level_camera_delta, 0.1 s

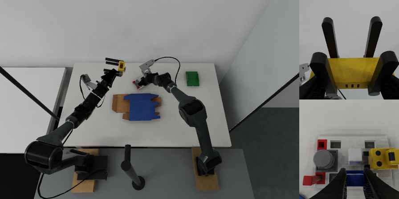R -29 958 663, -31 83 46, 82 -1 57, 23. L -168 684 510, 57 -22 79, 20 -90 -39, 68. Camera 1014, 0 88 48, 100 0 0

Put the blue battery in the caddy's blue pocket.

R501505499499500500487 L500500500500500500473
